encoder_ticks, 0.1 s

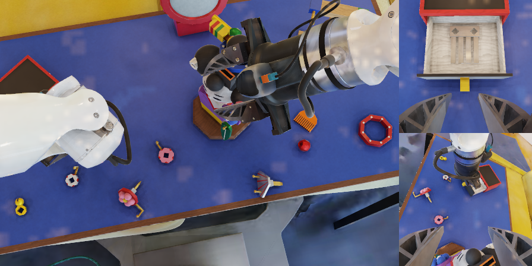R joints -46 -20 52 -134 26 32 57, 329 -37 493, 21 66 -72, 90 15 40, 48. L joints -7 -41 37 -120 -154 -32 69, 382 226 272, 31 27 -91, 65 -76 0, 29. Camera 78 31 1036, 34 -5 -94, -15 -99 0
1521,1819,2641,526,2350,2410,2696,48,1971,1583,2473,682,293,1689,2828,29

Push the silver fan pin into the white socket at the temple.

1514,1842,2681,516,2418,2506,2648,49,1970,1583,2475,682,292,1688,2827,30
